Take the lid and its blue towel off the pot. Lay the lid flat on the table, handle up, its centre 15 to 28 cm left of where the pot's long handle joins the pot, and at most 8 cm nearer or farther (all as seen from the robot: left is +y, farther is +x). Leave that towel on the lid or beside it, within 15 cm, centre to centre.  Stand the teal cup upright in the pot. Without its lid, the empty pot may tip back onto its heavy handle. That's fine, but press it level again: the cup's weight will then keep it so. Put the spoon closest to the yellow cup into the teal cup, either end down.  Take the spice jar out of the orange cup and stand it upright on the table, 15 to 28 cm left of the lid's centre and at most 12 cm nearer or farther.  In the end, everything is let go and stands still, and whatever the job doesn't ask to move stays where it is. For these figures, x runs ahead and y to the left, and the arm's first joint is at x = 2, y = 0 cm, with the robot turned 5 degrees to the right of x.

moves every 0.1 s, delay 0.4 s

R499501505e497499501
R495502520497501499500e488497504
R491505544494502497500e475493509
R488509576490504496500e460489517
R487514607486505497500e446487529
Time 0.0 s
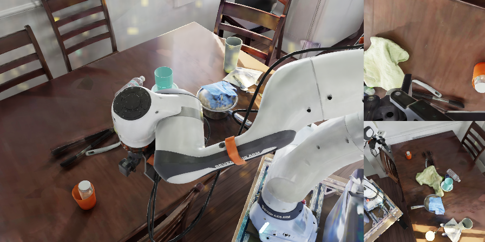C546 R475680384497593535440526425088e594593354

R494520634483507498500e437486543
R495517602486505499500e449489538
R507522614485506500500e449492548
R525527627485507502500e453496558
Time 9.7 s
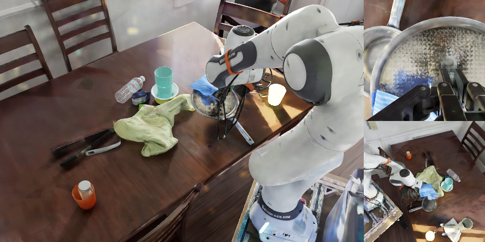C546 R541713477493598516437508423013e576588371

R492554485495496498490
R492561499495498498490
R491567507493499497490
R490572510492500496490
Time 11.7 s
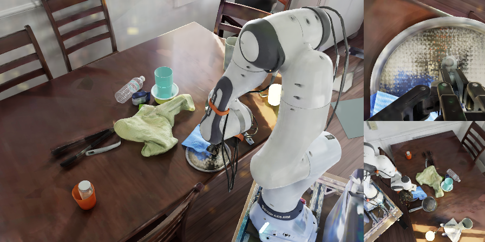C546 R538762452501600498449499414013e560597410

R498502502
hold
hold
hold
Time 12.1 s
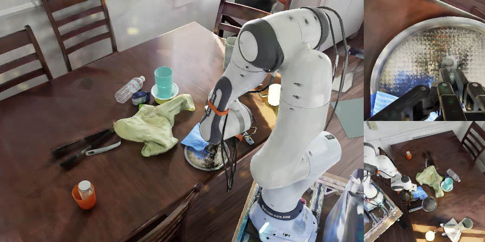C546 R537763454500600500448500414013e560598411

R500500500500500500520
R500500499500500500520
R500500499500500500520
R500500498499500500513
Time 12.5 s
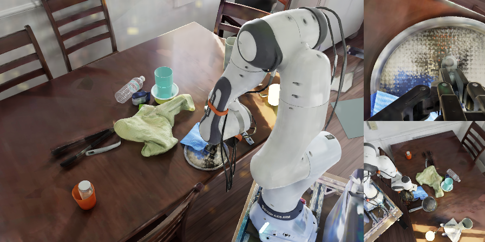C546 R536763454500600500448500414013e559598412

hold
hold
R502500499
R502500499
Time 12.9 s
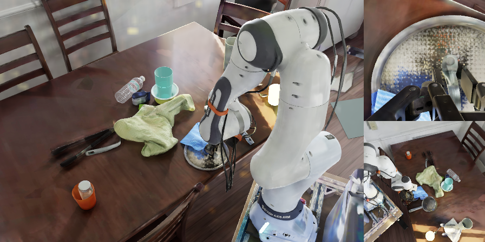C546 R536763455500600501448500414031e559598412

R502500499
R502500499
R501500498
hold
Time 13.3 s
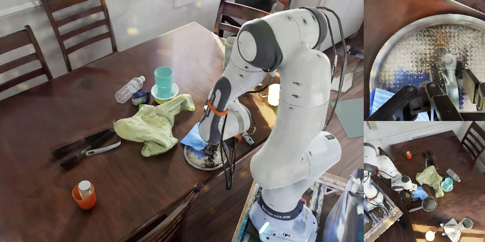C546 R536763454499600501448500414033e559598412

R502482498
R504464498
R503444502
R503429505
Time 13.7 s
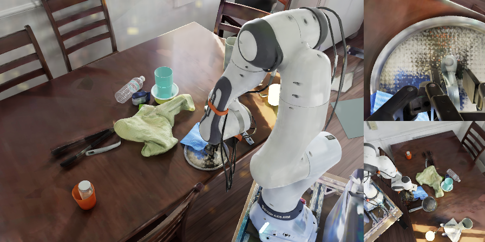C546 R536763454499600500448500415033e560598412

R491426520503498500500
R478430534503498500500
R465438547
R457446556
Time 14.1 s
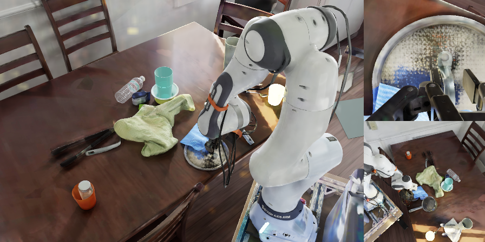C546 R536756454500600497447498415033e563595406

R453453561
R452458563
R451462566
R450466568
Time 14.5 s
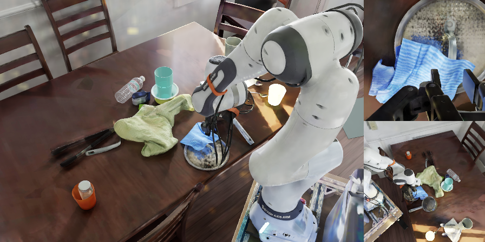C546 R529736464500600500449500414033e567590390

R447473571499501498500
R445478573499502498500
R442487575499503498500
R440493577499503499500
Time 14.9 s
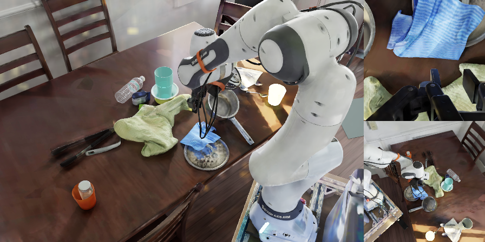C546 R516721480499600501449500414033e566591394

R440502578499504499508
R441508578499504498508
R445512575499505498509
R448514572500505498500
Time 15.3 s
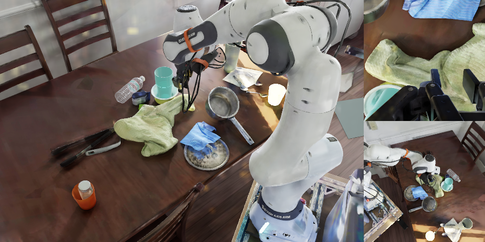C546 R502711499499600501448500415033e561596407

R453514566500504498500
R456512561501504497500
R468510545501503497500
R478508530502502497500
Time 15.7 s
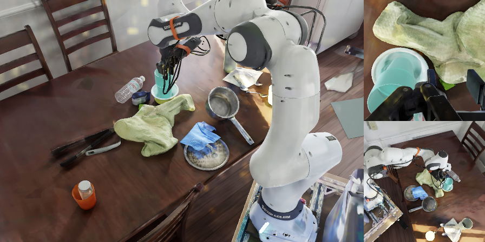C546 R486710518498600499444498417042e553608424

R486507517502501497500
R492504510503500497500
R494502506503500496500
R496502504503500496500
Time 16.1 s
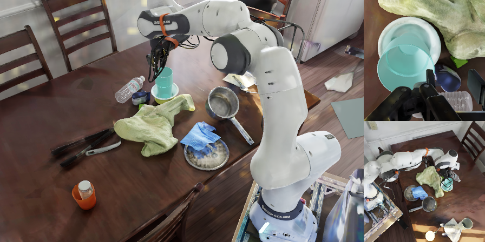C546 R476712532497600498442496419044e546623436

R496503502502500497500
R497504501
R500503501
R502502501
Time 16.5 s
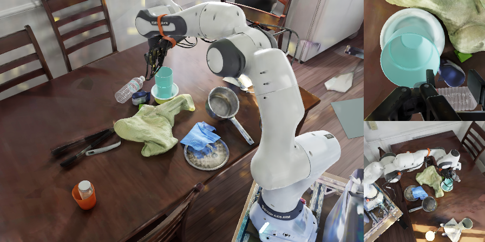C546 R475713535498600498441497419044e544628438

R502500501
hold
hold
hold
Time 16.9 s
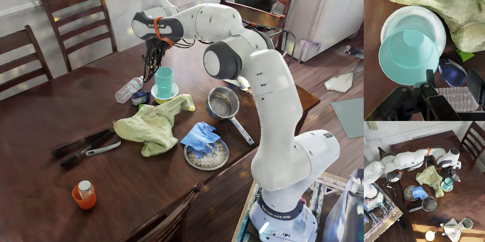C546 R473714535500600500441500419044e542629438

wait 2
R501513500
R501524501
R502533502
R501528503
R501526504
R500521504
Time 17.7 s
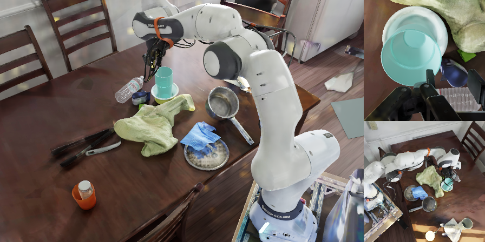C546 R474715535501600500441500419044e542630438

R500518504
R501517503
R501515503
R501514503
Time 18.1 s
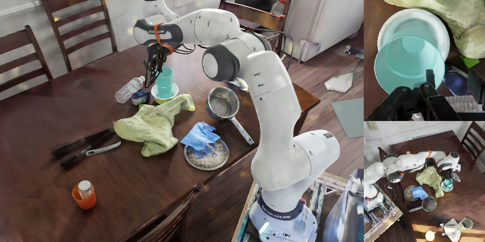C546 R474723536501600498441499419044e541633440

R501513503
R501513503
R502512503
R502509503
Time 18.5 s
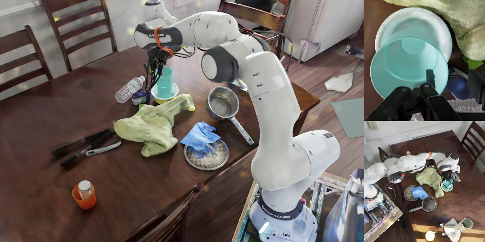C546 R474727536501600498441499419044e541635441

R501506502
R501504502
R501503502
R501503502
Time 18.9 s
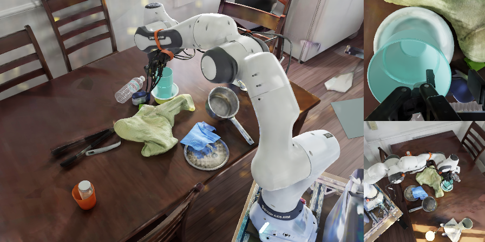C546 R474730536501600498441499419044e541636441

R502502501
R502501500
R502499499
R501498499
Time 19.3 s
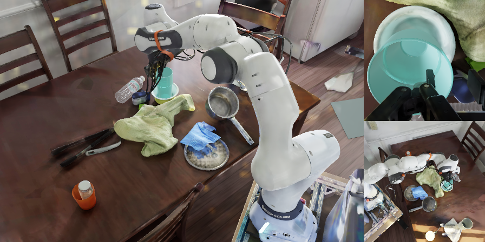C546 R474731537500600499441499419044e541636441

R501497498
R501496498
R501497498
R501498499
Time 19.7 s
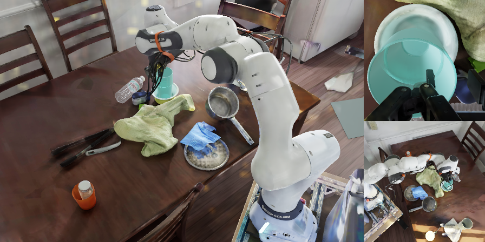C546 R474732537500600500441500419044e541636441

hold
hold
hold
hold
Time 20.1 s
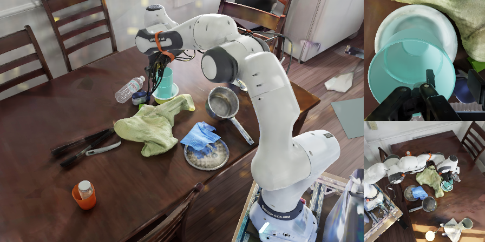C546 R474731537500600500441500419044e541635441

hold
R499500500500500500460
R499500500500500500460
R499500500500500500460
R499500500500500500468
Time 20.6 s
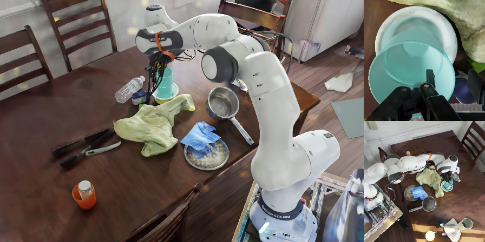C546 R475731537500600500441500419044e541635441

R499500500500500500477
R499500500500500500487
R499501500500500500494
R499501500500500500494
